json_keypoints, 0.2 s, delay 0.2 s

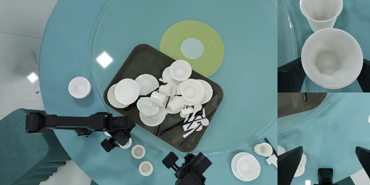R 189 -230 139, 8 0 -100, 0 -100 0, 82. L 100 42 25, 0 -57 -82, -100 0 0, 56. Camera 131 -35 1147, 17 18 -97, 71 -70 -1
{"right": {"points": [180.0, -230.3, 258.6, 189.1, -179.0, 139.0, 189.5, -281.3, 138.9]}, "left": {"points": [99.9, 110.5, 123.4, 62.2, 42.4, 24.5, 137.9, 42.4, 24.7]}}

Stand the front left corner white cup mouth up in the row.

{"right": {"points": [180.1, -230.3, 258.4, 189.1, -178.9, 138.9, 189.5, -280.9, 138.6]}, "left": {"points": [100.8, 109.9, 118.1, 68.3, 42.1, 19.1, 132.9, 41.1, 19.7]}}
